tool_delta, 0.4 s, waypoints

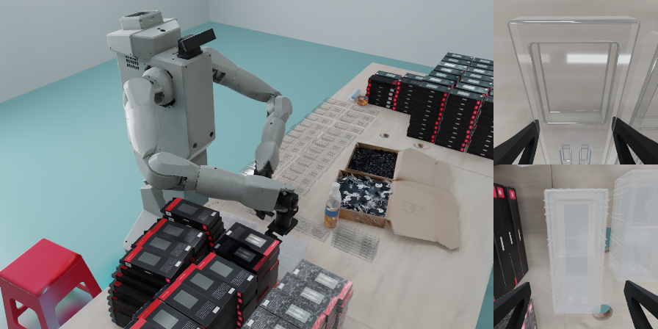R 122 1155 1188, -9 99 7, 58 0 81, 89. L 88 1305 1514, 10 99 -6, 55 0 83, 70. Camera 1326, 0 56 83, 100 0 0

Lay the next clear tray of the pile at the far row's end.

R500500500500500500501 L501498500500500500509
